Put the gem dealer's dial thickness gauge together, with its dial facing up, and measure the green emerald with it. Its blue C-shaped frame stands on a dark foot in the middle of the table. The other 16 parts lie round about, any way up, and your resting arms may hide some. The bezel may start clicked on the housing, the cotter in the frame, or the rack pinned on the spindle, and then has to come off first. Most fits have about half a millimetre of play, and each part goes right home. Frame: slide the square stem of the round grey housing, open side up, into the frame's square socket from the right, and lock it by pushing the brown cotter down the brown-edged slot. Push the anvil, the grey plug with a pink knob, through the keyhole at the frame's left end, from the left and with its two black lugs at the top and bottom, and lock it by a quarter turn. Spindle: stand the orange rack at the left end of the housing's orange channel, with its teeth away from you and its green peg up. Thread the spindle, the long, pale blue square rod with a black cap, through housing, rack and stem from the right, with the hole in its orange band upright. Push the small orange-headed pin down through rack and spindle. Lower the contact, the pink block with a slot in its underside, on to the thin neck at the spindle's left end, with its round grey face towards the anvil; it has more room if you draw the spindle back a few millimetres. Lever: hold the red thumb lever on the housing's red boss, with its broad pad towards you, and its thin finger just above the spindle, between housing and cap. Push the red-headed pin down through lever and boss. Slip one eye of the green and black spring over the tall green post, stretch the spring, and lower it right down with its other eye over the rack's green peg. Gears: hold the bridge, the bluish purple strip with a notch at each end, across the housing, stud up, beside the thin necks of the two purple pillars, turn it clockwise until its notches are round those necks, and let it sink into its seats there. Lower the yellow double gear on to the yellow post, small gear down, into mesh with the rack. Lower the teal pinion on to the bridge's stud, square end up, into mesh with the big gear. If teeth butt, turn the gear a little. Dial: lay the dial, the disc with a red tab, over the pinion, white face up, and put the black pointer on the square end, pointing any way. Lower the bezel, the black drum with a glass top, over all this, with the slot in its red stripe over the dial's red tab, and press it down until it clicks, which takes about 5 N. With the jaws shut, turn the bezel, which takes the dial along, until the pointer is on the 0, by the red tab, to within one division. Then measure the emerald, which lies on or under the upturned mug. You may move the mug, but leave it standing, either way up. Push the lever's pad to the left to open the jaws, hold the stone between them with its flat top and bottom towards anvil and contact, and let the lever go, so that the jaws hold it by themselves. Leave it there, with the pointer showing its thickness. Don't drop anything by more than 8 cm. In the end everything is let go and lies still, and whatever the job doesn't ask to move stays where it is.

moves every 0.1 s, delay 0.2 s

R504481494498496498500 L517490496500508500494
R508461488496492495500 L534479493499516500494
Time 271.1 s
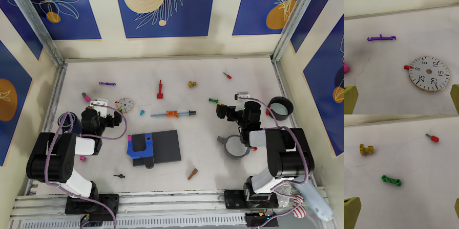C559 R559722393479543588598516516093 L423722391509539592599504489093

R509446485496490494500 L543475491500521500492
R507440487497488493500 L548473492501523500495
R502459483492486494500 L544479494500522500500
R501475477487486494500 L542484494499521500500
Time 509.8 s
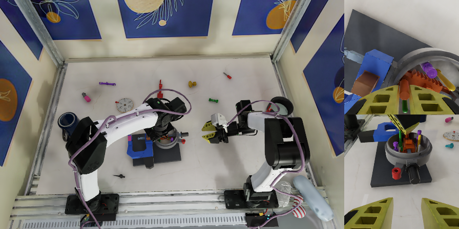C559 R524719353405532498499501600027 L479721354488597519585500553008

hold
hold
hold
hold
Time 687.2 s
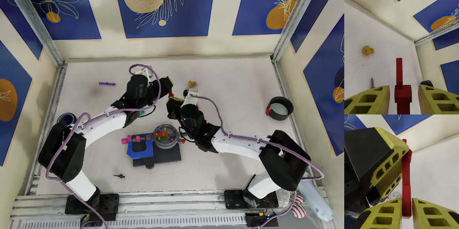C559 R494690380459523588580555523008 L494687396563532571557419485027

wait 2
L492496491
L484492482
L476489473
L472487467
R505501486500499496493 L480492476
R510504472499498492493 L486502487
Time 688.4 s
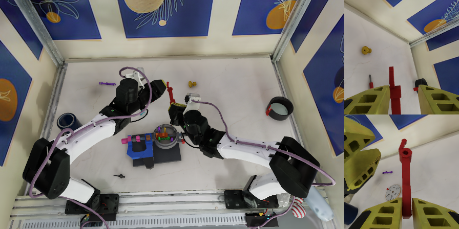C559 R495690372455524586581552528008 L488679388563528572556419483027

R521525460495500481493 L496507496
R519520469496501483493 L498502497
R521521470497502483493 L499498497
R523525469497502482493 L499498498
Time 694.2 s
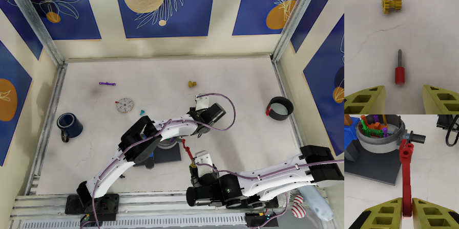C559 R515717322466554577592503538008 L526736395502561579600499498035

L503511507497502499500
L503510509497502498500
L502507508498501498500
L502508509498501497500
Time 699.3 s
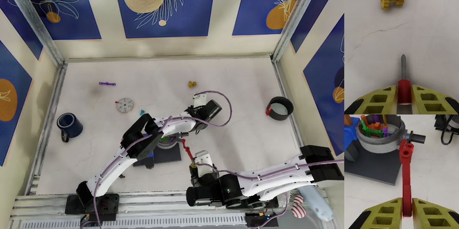C559 R515717322466554577592503538008 L525742401503563578600499498012

L502502497
L502501497
L502501497
L502501498
L501501498
L501500498
L501500498
L501500498
L501500498
hold
L500485498
L500470497498500500490
L500470498
L498458494495496496490
L497447491493492492490
L498448494496492492490
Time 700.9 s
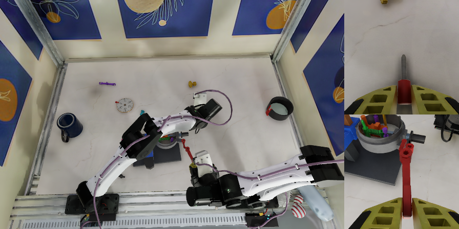C559 R515717322466554577592503538008 L525741399502568573600501496012

L497444492495490489490
L497440492495487487490
L498434490493485484490
L498431489493484483490
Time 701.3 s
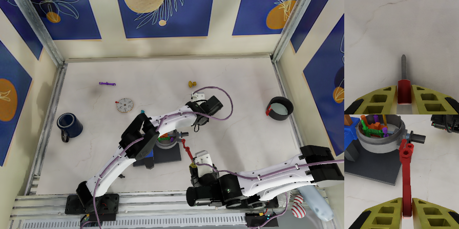C559 R515717322466554577592503538008 L522739391498580560600502501012

L496435486492484484490
L493439486491484485490
R497500510 L492442487490484485490
R494501520 L490444488489483485490
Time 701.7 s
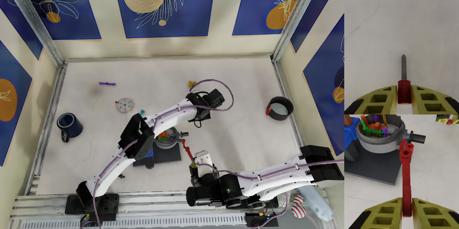C559 R515717322466554577592503538008 L521731383500590544599494513012

R492502527 L491445488489483485490
R489505526 L491449487489484486490
R489511520500495498493 L491455485489485487490
R489514515500494498493 L491460483488485488490
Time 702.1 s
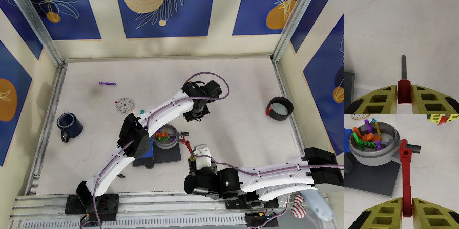C559 R514716330469553579594505534008 L518722376504597526595488529012

R492514507499494497493 L492459483488485487490
R495514502499495497493 L494453485489485486490
R497512498499496498493 L494452486490486485490
R499512498499497498493 L495452486490486485490
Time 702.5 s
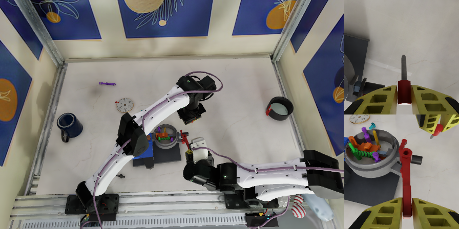C559 R511716335468553579594505535008 L515718367507600504589492544012

R501513498499497497493 L494455485490486485490
R502514498499498497493 L494459483489486486490
R502512498499498497493 L494465482488486487490
R500506499 L497467485489487486490
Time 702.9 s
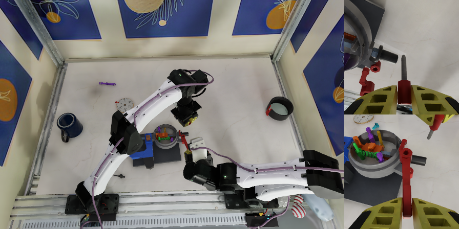C559 R510716335466553578593505537008 L512711361516598489583493556012

L500471494495490488490
L502472498497491488490
L504473500499492488490
L503475500499492489490
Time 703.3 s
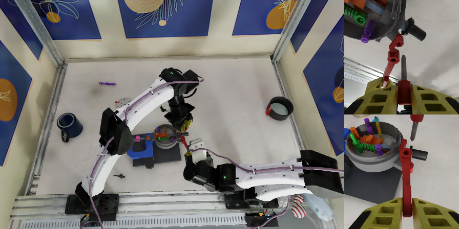C559 R511719335466554577592503538008 L508707351525592470574502567012

L504475503502493489490
L505479506504494489490
L505483507505494490490
L505486508505495490490
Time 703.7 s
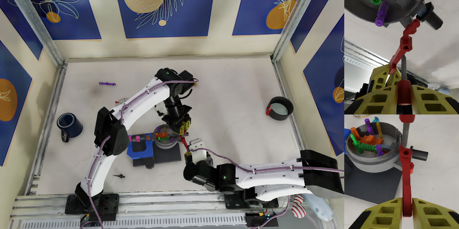C559 R511719335466554577592503538008 L507705347531587461569507572012

L505487509505495490490
L505487510507495491490
L506485512509496492490
L507483514510498492490
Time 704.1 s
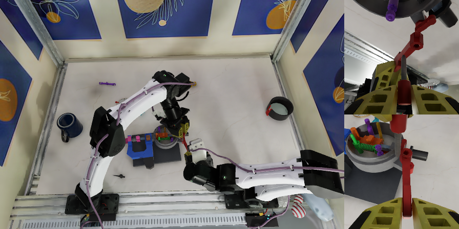C559 R511719335466554577592503538008 L506705344534584457567510574012

L507482515511498492490
L506483515511499493490
L506483515511499493490
L505483515511499494490
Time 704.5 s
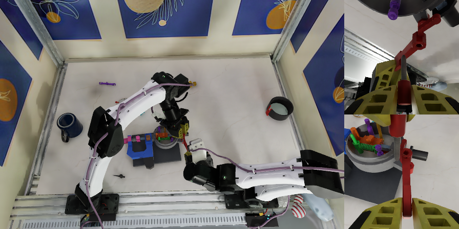C559 R511719335466554577592503538008 L506706344536582456565511575012

L504485514510499495490
L503489511508499496490
L502494509506499498490
L501499506504499500490
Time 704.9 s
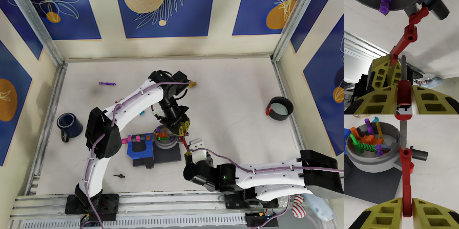C559 R511719335466554577592503538008 L507703345540583460565505576012

L500501504
L500501502
hold
hold
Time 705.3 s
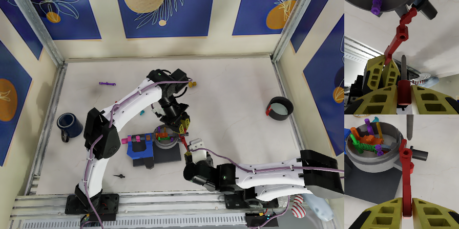C559 R511719335466554577592503538008 L507701347542584465565500576012

hold
hold
R503502498500501500493 L501503502499500501490
R505503496 L501506504498499501490
R505503493499501500493 L501510505497499501490
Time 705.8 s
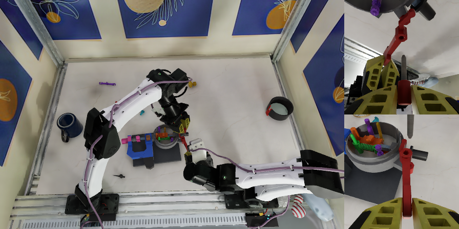C559 R511719335466554577592503538008 L507701348542584466564499577012

R506503492 L500517504496498502490
R505502493 L500518503496499503490
R504502495501501502493 L501520501496499503490
R503502496501501502493 L501523500496500503490
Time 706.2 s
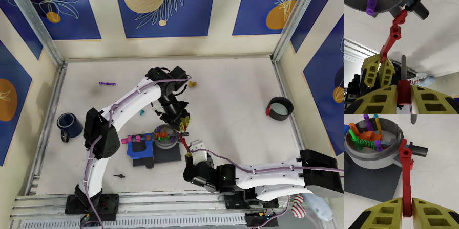C559 R511720333466555576592503538008 L508700349543584467563497577012

R502502496501501502493 L501524500496500503490
R501501497502501503493 L499527498495500504490
R501503498502501502493 L498528496494500504490
R502504499 L497528496494500505490
